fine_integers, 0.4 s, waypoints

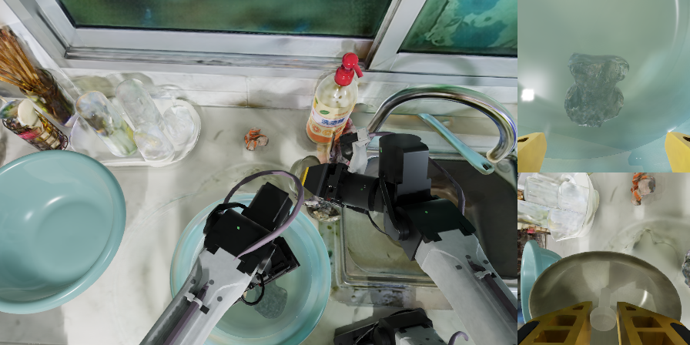R 321 -160 169, 60 58 -55, -14 -60 -79, 15. L 185 -27 109, -17 -13 -98, 21 -97 10, 78. Camera 140 0 754, 35 -12 -93, -29 -96 1
32149,-15969,16873,-21711,5092,-6569,1459,18459,-2670,10909,29962,3019,-2717,7762

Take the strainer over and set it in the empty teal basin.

34464,-6040,21548,-17231,2857,-2937,0,21814,206,17697,24019,5949,-1402,8382
